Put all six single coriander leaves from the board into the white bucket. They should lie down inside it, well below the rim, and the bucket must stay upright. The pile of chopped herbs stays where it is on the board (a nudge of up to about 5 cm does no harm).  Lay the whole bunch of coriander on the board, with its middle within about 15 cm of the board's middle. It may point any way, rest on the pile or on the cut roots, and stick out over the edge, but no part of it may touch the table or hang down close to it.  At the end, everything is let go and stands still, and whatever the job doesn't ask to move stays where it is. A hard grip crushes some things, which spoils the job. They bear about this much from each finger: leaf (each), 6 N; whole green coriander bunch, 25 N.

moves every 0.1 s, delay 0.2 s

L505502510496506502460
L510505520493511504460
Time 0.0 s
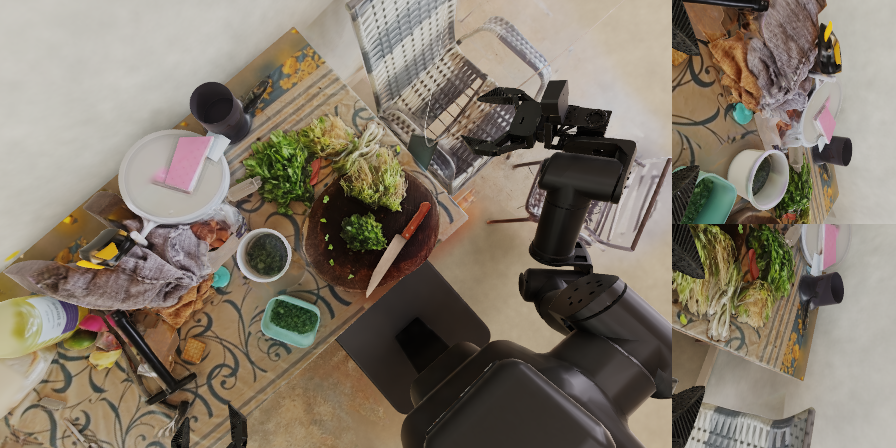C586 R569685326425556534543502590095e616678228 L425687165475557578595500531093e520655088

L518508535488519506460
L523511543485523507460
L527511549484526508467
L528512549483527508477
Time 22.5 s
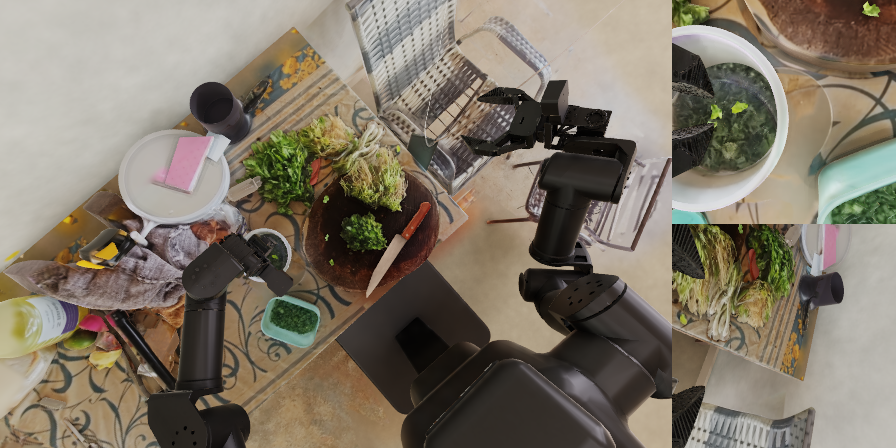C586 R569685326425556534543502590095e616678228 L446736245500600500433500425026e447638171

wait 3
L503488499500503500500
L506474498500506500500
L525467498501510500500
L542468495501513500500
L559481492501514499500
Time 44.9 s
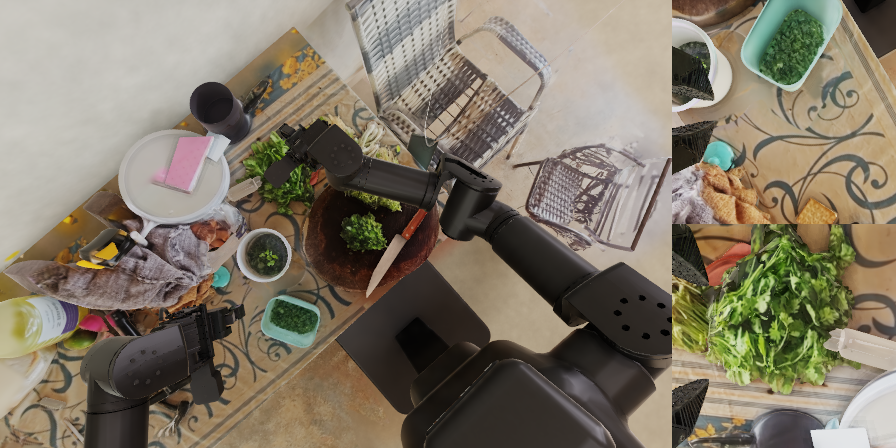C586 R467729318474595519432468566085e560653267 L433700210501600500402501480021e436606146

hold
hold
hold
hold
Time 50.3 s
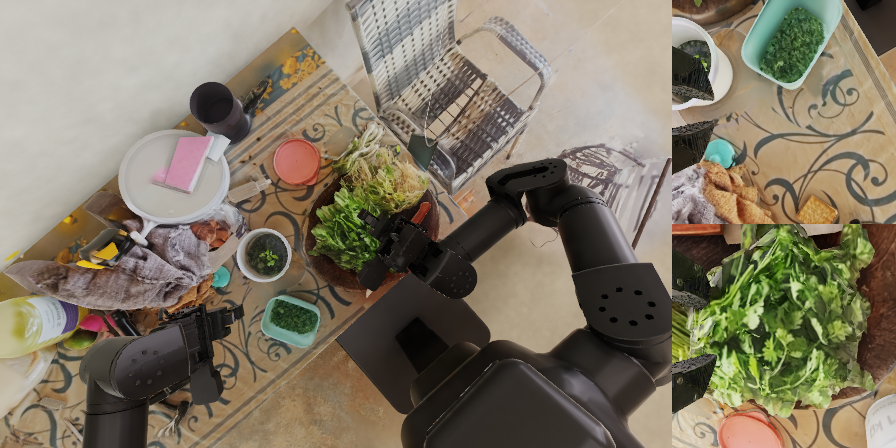C586 R521721269481594529418469548042e604658274 L433700210500600500402500480021e436605146

R501508498500500500530
R500503499500500500530
R500501498500500500524
R501501498499500500510
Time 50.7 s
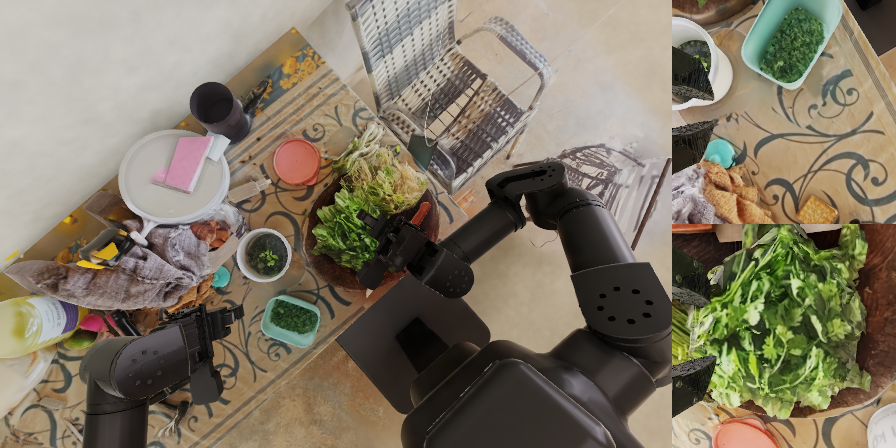C586 R521724268481594529418469548061e605660273 L433700210500600500402500480021e436605146

R501502498
R502502499
R501501499
R501501500
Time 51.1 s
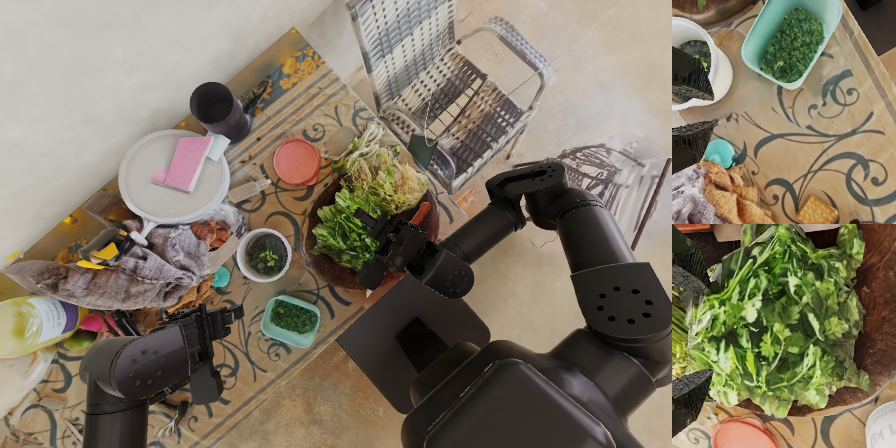C586 R521724268481594528418469548071e605660273 L433700210500600500402500480021e436605146

hold
hold
R501489499
R501478499
R502462503
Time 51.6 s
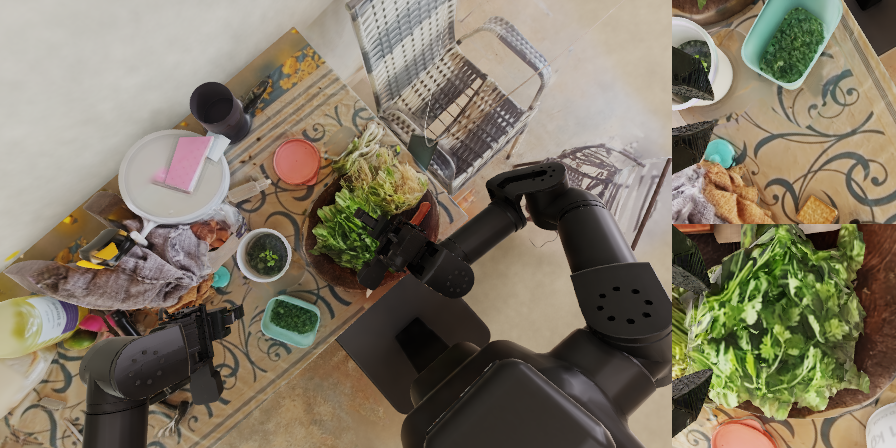C586 R522723267482594528418470548071e605658274 L433700210500600500402500480021e436605146

R505451506
R511454521
R517459537e522455527
R520469538e532461518
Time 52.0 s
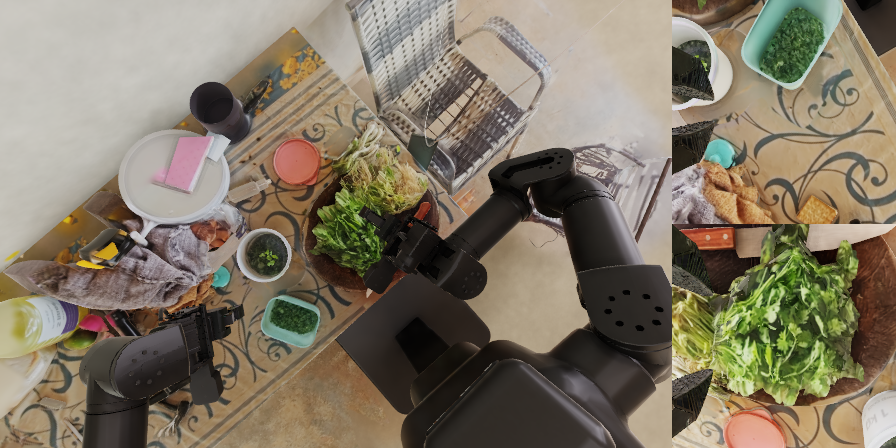C586 R525707269482595526417471548071e606650280 L433700210500600500402500480021e436605146

R518473535
R513481525
R510486518
R505493509
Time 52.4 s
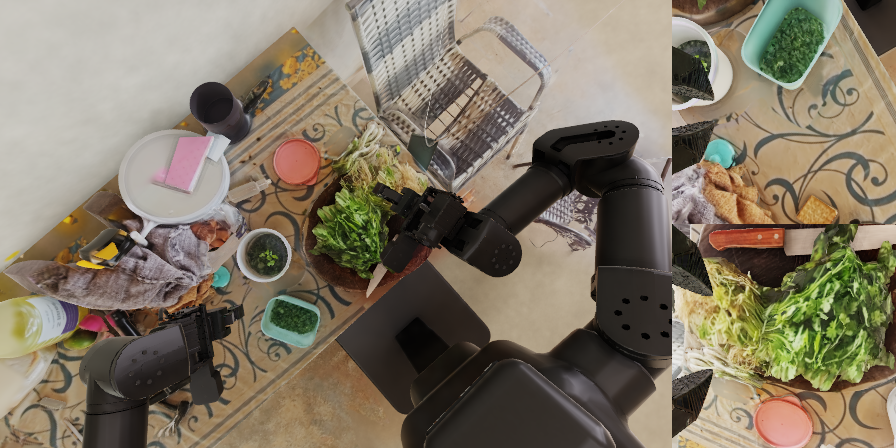C586 R532698282482594527418470548071e616637286 L433700210500600500402500480021e436605146

R501497504
hold
hold
hold
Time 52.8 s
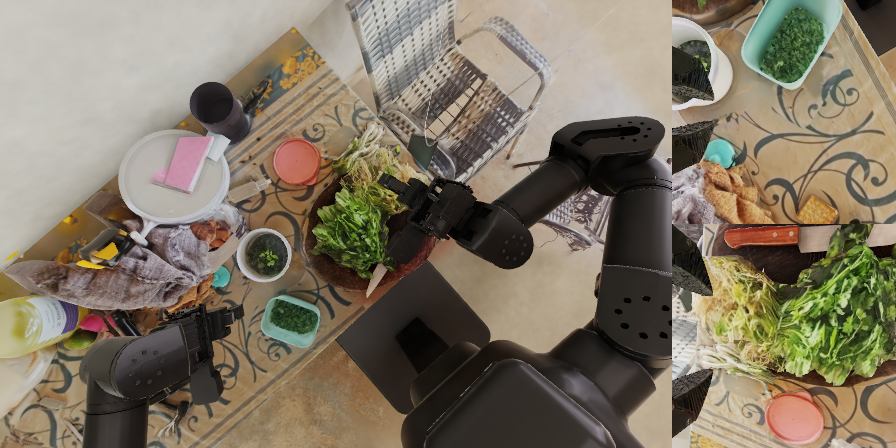C586 R533696284481594528418469548071e619635286 L433700210500600500402500480021e436605146

hold
hold
hold
hold
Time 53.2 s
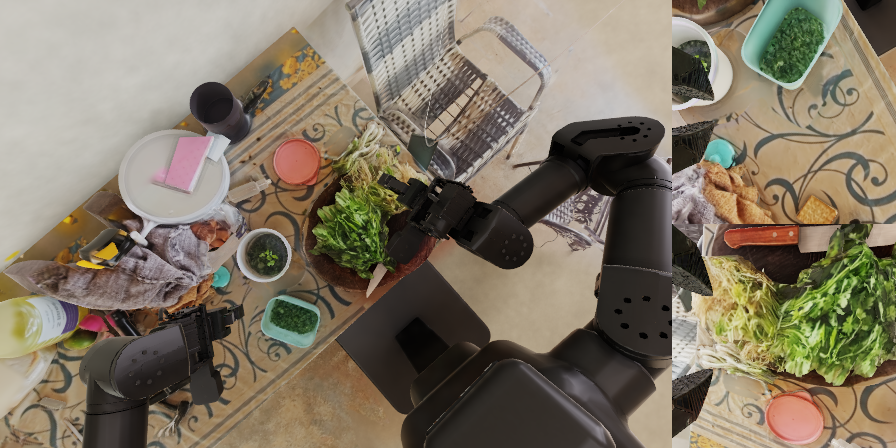C586 R533696284481594528418469548071e619635286 L433700210500600500402500480021e436605146

hold
hold
hold
hold
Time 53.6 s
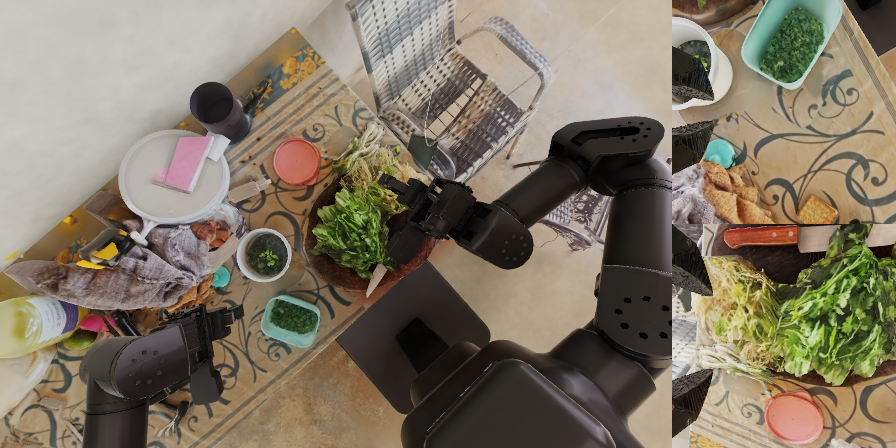C586 R533696284481594528418469548071e619635286 L433700210500600500402500480021e436605146

hold
hold
hold
hold
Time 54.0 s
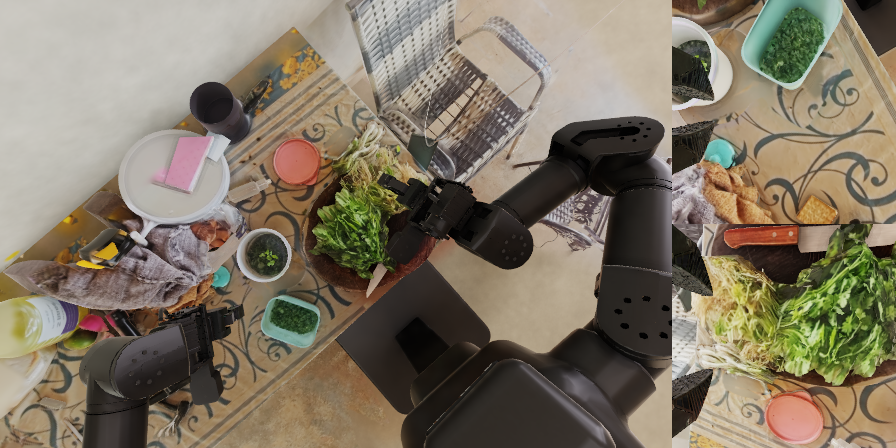C586 R533696284481594528418469548071e619635286 L433700210500600500402500480021e436605146

done
